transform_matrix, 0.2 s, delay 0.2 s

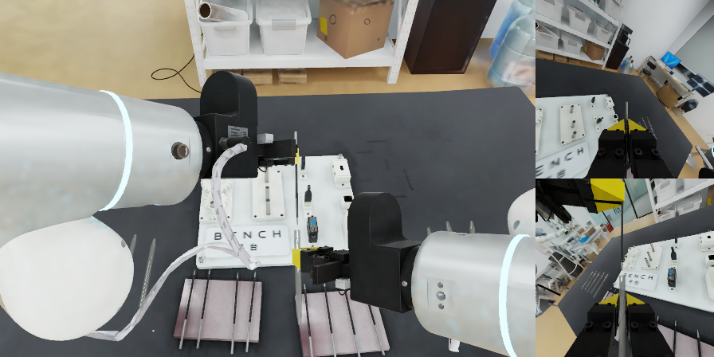R 435 -20 139, 49 65 -59, 42 -76 -49, 8. L 537 -8 229, 50 -65 -58, -41 -76 50, 2. Camera 182 24 592, 66 0 -75, -1 -100 -1
right matrix: 0.766 0.418 0.489 0.435 0.003 -0.763 0.647 -0.020 0.643 -0.494 -0.585 0.139; gripper: 0.008
left matrix: 0.763 -0.415 0.496 0.537 0.005 -0.763 -0.646 -0.008 0.646 0.495 -0.580 0.229; gripper: 0.002

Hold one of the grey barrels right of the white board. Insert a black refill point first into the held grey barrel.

right matrix: 0.765 0.418 0.489 0.435 0.003 -0.763 0.647 -0.020 0.643 -0.494 -0.585 0.139; gripper: 0.000
left matrix: 0.765 -0.413 0.494 0.530 0.004 -0.765 -0.645 -0.007 0.644 0.495 -0.584 0.220; gripper: 0.000
